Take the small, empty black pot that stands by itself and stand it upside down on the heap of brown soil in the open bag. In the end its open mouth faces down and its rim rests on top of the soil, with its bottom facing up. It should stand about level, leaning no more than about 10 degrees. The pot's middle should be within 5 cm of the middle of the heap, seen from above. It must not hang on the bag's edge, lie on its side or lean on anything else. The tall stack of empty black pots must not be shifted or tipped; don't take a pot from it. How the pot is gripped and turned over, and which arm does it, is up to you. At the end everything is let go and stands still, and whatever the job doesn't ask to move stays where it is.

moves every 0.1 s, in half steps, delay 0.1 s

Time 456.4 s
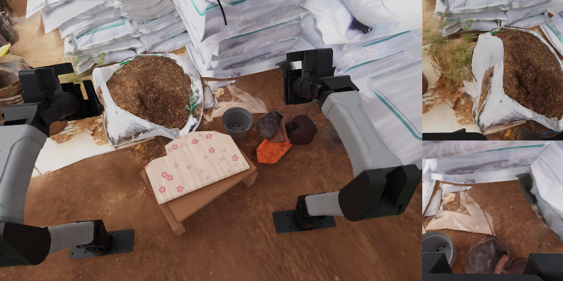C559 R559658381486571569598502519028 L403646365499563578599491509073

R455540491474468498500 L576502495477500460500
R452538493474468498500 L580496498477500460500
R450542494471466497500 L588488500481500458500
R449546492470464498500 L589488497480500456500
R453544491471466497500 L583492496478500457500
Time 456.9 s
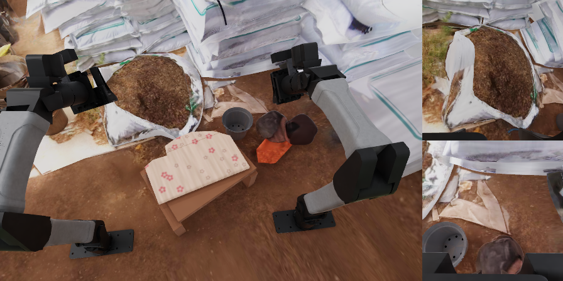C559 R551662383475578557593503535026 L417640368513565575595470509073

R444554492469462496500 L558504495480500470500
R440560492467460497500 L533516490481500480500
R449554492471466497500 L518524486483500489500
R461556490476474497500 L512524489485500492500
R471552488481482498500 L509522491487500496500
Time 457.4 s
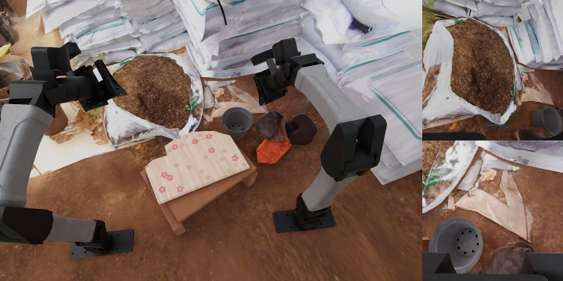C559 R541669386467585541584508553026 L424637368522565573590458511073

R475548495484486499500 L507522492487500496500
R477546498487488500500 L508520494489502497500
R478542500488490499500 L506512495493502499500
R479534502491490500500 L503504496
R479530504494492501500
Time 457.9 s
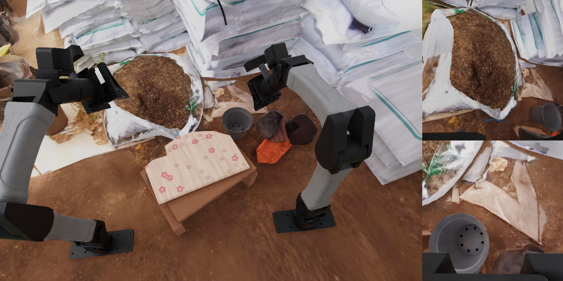C559 R538675385465588532581511558026 L425640367523569569589457513073

R480528506496492500500
R481528507496492500500 L499496503
R481530507494492501500 L499496503
R485528505494494501500
R487522502496496500500
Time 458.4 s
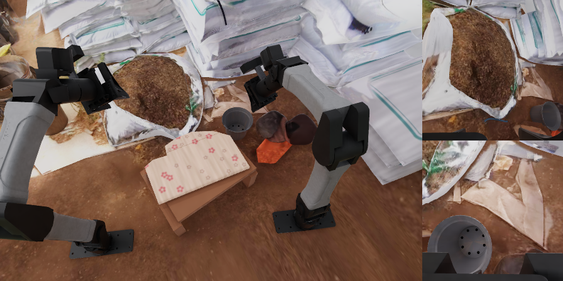C559 R536678386464588530579512560026 L425640367523569569589457513073

R489516501
R491514500
R493514499
R493514499
R493514499
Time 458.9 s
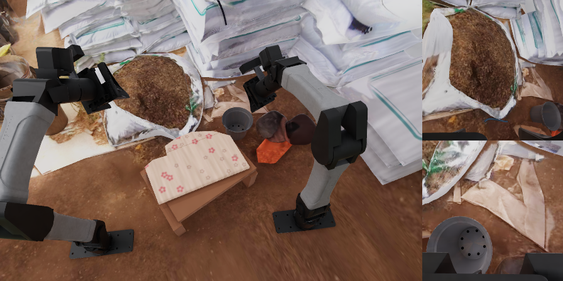C559 R536679387464588530579512560026 L425640367523569569589457513073

R495510498
R497506499
hold
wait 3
R492520506
R486536512
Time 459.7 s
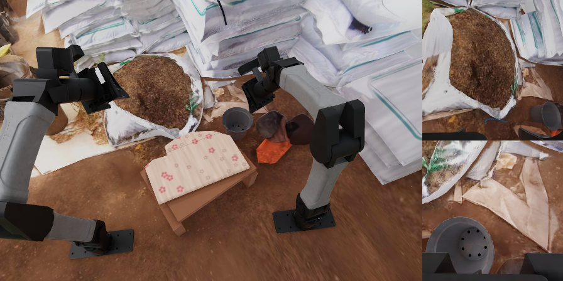C559 R535681387464589528578513561026 L425640367523569569589457513073

R485536510
R488542506500500500500
R490540503
R492542502
R490540503
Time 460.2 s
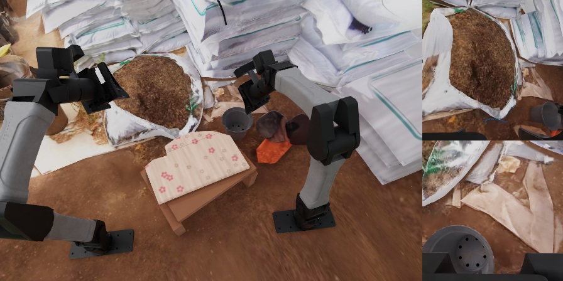C559 R532686389463588529577512563026 L425640367523569569589457513073

R494534501
R497532499
R499530498498504496500
R498532496498504496500
R497534495496504497500
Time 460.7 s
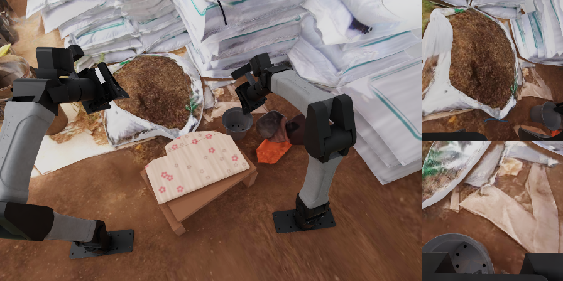C559 R529689391462587530576511564026 L425640367523569569589457513073

R502530495495506496500
R506524495495506496495
R510520493495506496495
R509518491495506496495
R511518490495506496495
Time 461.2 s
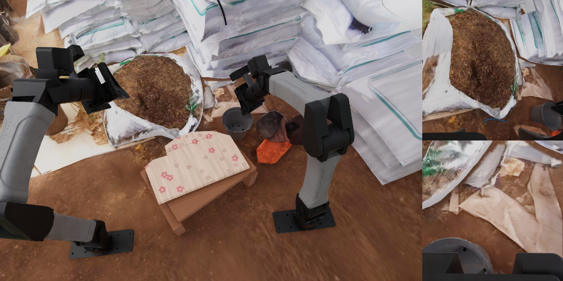C559 R528691392461587531576511564020 L425640367523569569589457513073

R510518488495506496495
R508514489495504496495
R506506495496502497495
R502500499499502498495
hold
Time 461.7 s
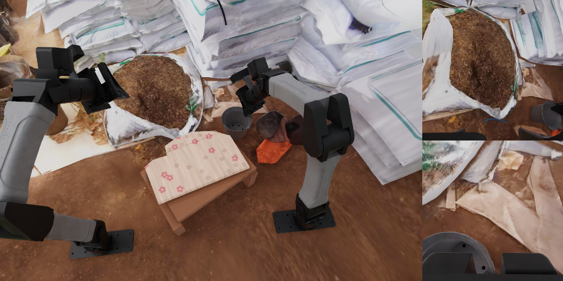C559 R529693391464588530578511562004 L425640367523569569589457513073

hold
hold
R499500498500498500508
hold
hold
hold
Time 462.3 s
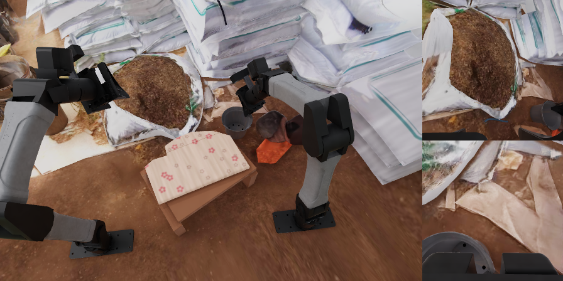C559 R529693391464588530578511561004 L425640367523569569589457513073

R502482499501500502500 L511500503500500491500
R502466499502500504500 L519502506498500483500
R501436502506498508500 L530502510495500473500
R500408504509498513500 L539504511493500465500
R497406508512498514500 L535508511493500468500
R494386510517498520500 L534510510493500468500
R497378511521498523500 L533510508493500468500
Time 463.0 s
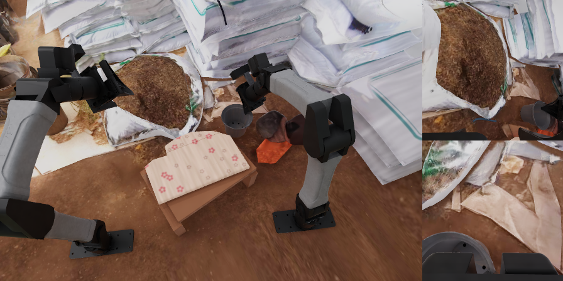C559 R528687390462588530577513562004 L430639369531566568584447513073

R499368512521498528500 L533508508492500466500
R499392512518498522500 L526508507493500472500
R489392510522496529500 L527508509492498471500
R480392506524494535500 L531508511492498466500
R479402504524494533500 L527508509493498468500
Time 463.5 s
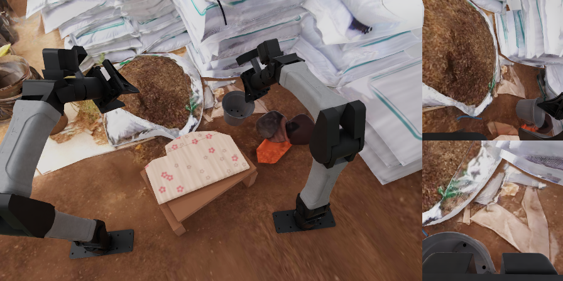C559 R528673393453580537576516564004 L435639370541562567575436514073

R468400507531496538500 L532508510491498464500
R457408508533496544500 L536506513491498460500
R446418505536496549500 L541504515491500455500
R438420507540494552500 L544504516490500454500
R431420510542494552500 L547502517489500452500
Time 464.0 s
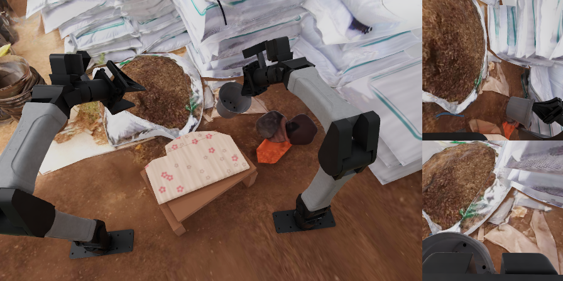C559 R523663392438564546572522566004 L440640372551556565562423517073

R426414513546494555500 L547498517491500451500
R420412511549494556500 L548496516491500451500
R421408509550494558500 L548494516491502451500
R426406509551494557500 L550492515492502450500
R428400508551494557500 L549492513492502450500
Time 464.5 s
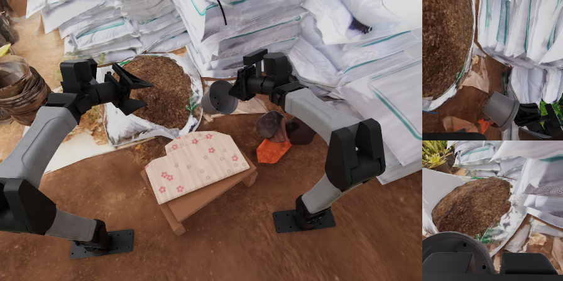C559 R510662393425537554565528571004 L447642376563544564540411522073

R428396505554494558500 L548492511492502450500
R430396504554494558500 L548490514493502452500
R454414506542496543500 L534488510494502462500
R462430506536498540500 L529488508496502466500
R471436504533500537500 L526486507495502469500
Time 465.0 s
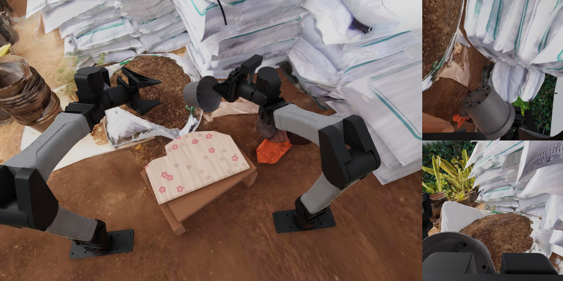C559 R497655393417503556554527580004 L455642379571531563518405526073

R467444501530500536500 L527494504495504469500
R476454497524500528500 L521500501493504477500
R483454497522500525500 L512504496494504483500
R490454498521500523500 L506500495495502489500
R489458497521500523500 L504502494495504491500
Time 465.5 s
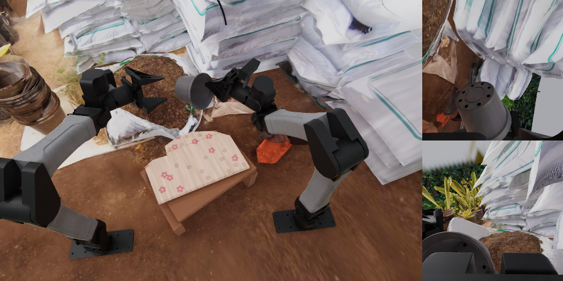C559 R491651394418485555550526583004 L458640381574522563506404526073

R487466496517500520500 L503508492495504494500
R486468494516500519500 L503512492493504495500
R487468493516500519500 L503512492494502496500
R493470495515500517500 L500510496
R498472496514500513500 L501504497
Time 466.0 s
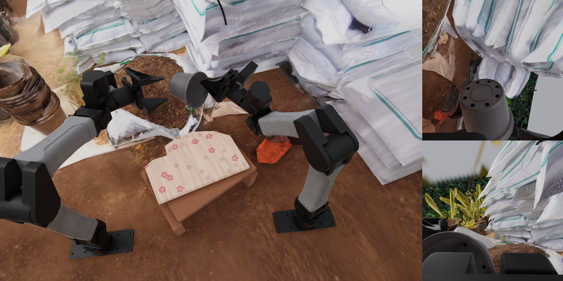C559 R487649394419474553548524584004 L459641380576521562503404528073

R503474496510500511500
R505474497509500509500
R504476495508500507500
R504480495505500506500
R503484496505500504500
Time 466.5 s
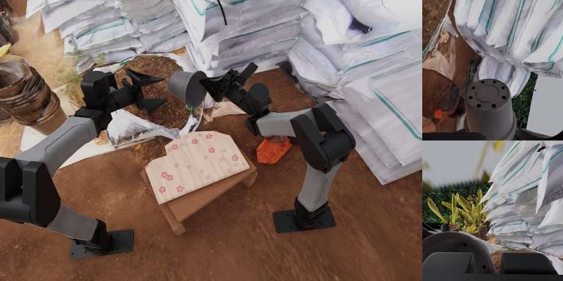C559 R487648394420470552547523585004 L459641380576521562503404528073

R503486496
R504490498
R504492498
R502496499
hold
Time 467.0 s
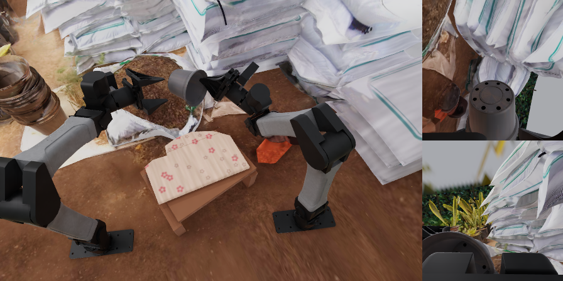C559 R487646393421468552547523585004 L459641380576521562503404528073

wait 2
L507506510506500495500
L514510520512500489500
L520514526513500486500
L519512528512498487500
L514498527512498489500
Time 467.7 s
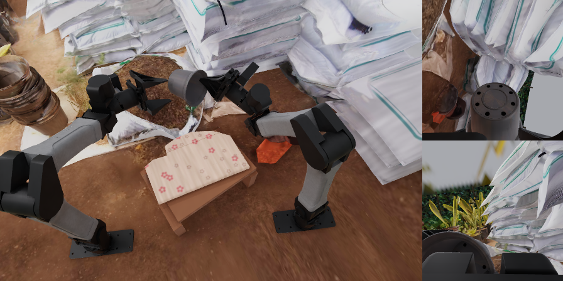C559 R487646393421468552547523585004 L461644381577516562500403525073

L506486521512496492500
L504484521510496493500
L506488521507496496500
L506492521504496498500
L507494523
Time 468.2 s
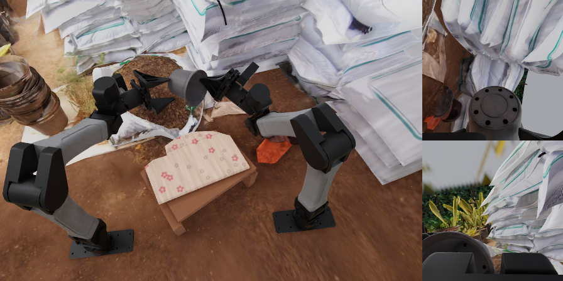C559 R487646393421468552547523585004 L463645384578510562496402521073

L506488526
R499496498 L507484523
R499496498 L507486519
R498496496 L506486512
R498496496 L505486513
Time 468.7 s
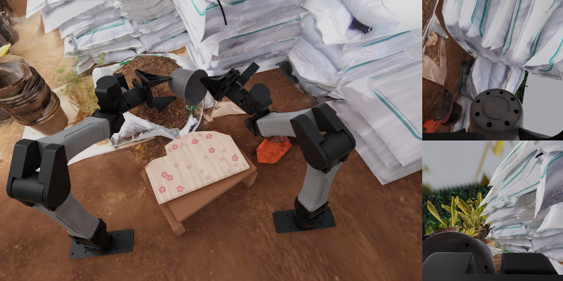C559 R487646394422468553548523585004 L464646386577511563496402521073

R499496498 L504486512
R498496496 L504486512
L505488509
L503492505
L500498504
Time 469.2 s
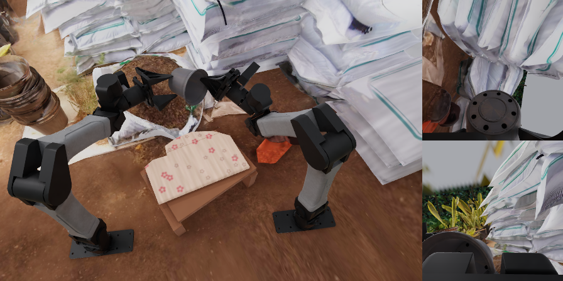C559 R487646393421467552547523585004 L465644387577509563496402520073

L497502504
L497502504
L496500502
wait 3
L498500501500500500495
L498500501500500500495
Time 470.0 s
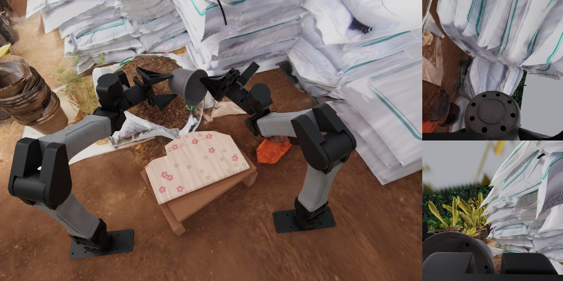C559 R487646393421468552547523585004 L465644387577509563496402520073

L498500501500500500495
L500500500500500500495
L502498499500500500495
L500498500500500500495
L500498500500500500508
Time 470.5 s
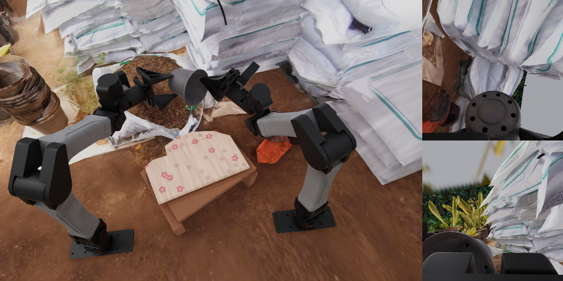C559 R487646393421468552547523585004 L465644387577510563496402520071

hold
hold
hold
R500500500500500500537
R500500500500500500537
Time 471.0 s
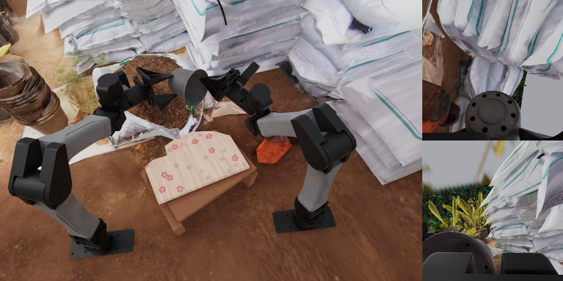C559 R487646393421468552547523585009 L465644387577510563496402520071

R500500500500500500526
hold
L499504498
L499504498
L499504498
L499504498
R514498493 L501504497
R526496485 L501504497
R546492467 L499504498
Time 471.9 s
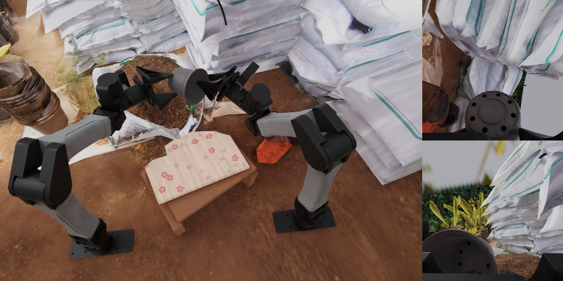C559 R487645392421467552547522586041 L465643387577509563496402520071

R560492456
R573492454
R573492454
R569496451 L496504502501498506500
R568502449 L494504505503496510500
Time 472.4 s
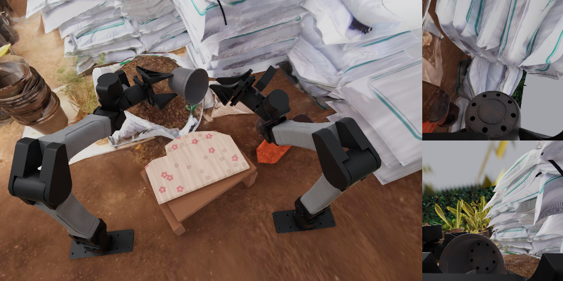C559 R499640383421466551547521586041 L465644387577509563496402520071

R545510466495498498500 L486502512508494521500
R523518484492496497500 L480494519513492529500
R504528498490496498500 L471484526520490539500
R502532504489498497500 L464478530524488546500
R503530505490500498500 L459482530525486553500
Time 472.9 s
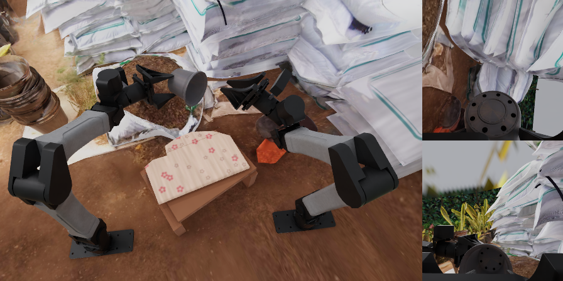C559 R506637377421464550546519587041 L463646390573519565509402518071

R504530507490500498500 L458486528524486555500
R504528507492500497500 L457488526524486555500
R501522506494500496500 L455488525523484558500
R499512503 L453490526523484558500
R500506500 L453490526523484558500
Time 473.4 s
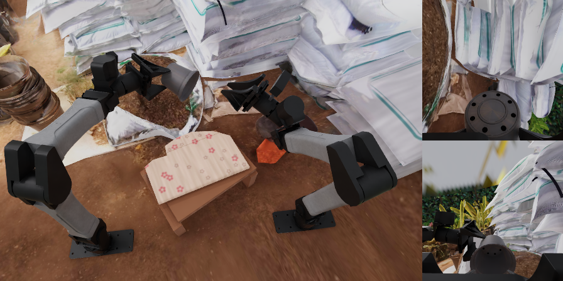C559 R506640378421467551546522586041 L457645396560532574538408509071

L454492528523486558500
L455496530521486559500
L456498532521486559500
L459506534521486559500
L458516537519486560500
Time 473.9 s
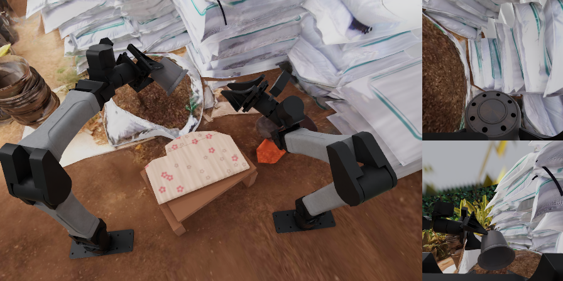C559 R506641378420467551545522586041 L450643401541538583565424503071

L455522539517486559500
L452520542518484561500
L452514542519484560500
L453510544521486559500
L452506547523486558500
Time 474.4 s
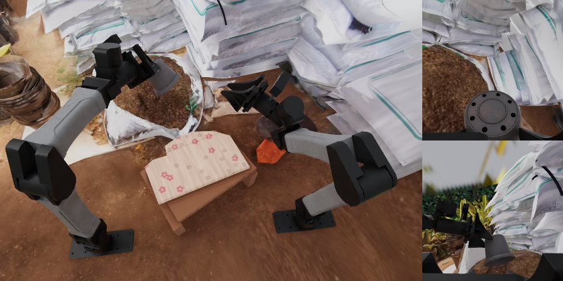C559 R506641378420467551546522586041 L443649407520542589587450504071

L452500551527486558500
L451496554529486557500
L453500553529486557500
L454510550527486558500
L460528541523488549500
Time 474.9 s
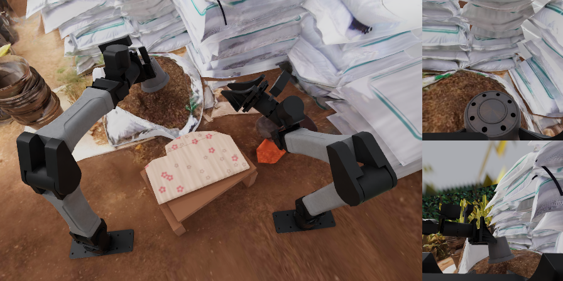C559 R506641378420467551546522586041 L435653414500535594598481507071

L469534532517490538500
L477530525515492528500
L485512523515496521500
L493504517514498513500
L498502514511500508500
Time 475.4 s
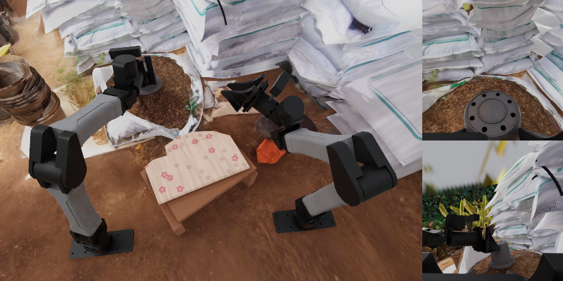C559 R506641378420467551546522586041 L430661418490529595599501511071

L501506511510500506500
L502514508507500505500
L501520506505500504500
L504522507
L504516507
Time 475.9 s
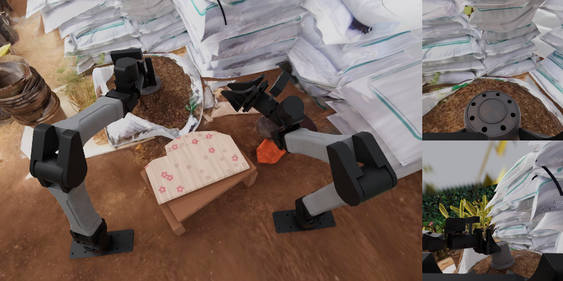C559 R506641378420467551546522586041 L429663419489527596599502511071

L504510507
L503504505
L503504505
L505506504
L505506504
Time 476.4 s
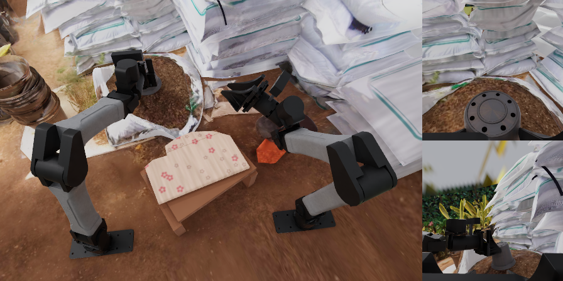C559 R506641378420467551546522586041 L429664419489526596599502511071

L504506503
L501504502
hold
hold
hold
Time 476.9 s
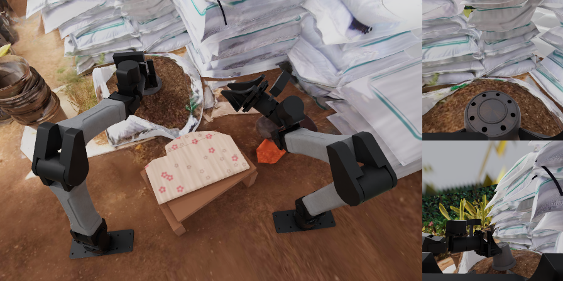C559 R506641378420467551546522586041 L430664420489524596599503511071

hold
L500500500500500500514
hold
hold
hold
hold
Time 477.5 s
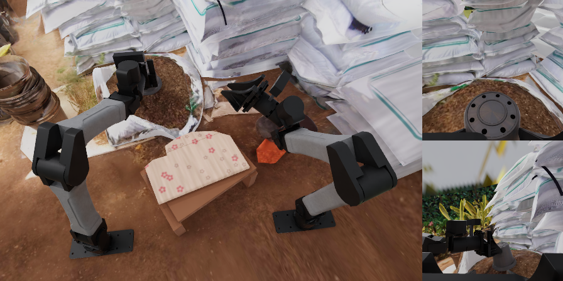C559 R506641378420467551546522586041 L430664420489524596599503511073

hold
L501500488
L502496477
L504484460
L507458447
L507414438507500496500
L506382432511498495500
